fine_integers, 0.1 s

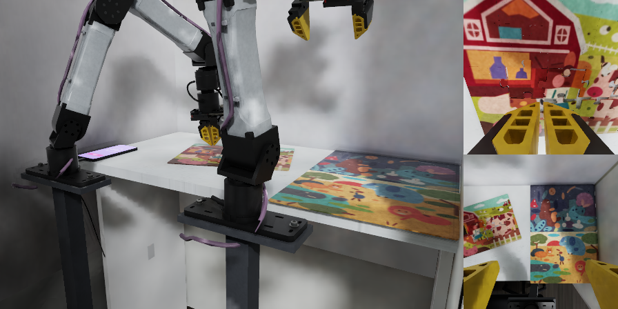R 274 -275 309, 48 0 -88, 0 -100 0, 94. L 334 52 42, 6 -7 -100, 37 -93 9, 4. Camera -493 -505 260, 83 50 -25, 51 -86 0
27378,-27499,30868,-30438,-34,-7693,9440,33360,5180,4185,30069,5804,678,352

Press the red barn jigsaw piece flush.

27381,-27492,30874,-30435,-37,-7697,9440,33248,5503,2760,30310,5856,333,280
